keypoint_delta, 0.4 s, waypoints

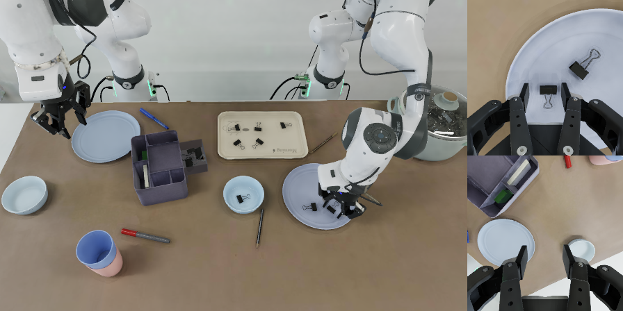R -367 594 501, -6 100 -1, -51 -4 -86, 48. L 310 861 425, -1 100 1, -71 -1 70, 47. Camera 886, 2 81 58, 100 -2 0

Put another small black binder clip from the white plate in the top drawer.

R500500500502500504497500497 L502508510506501497500500503
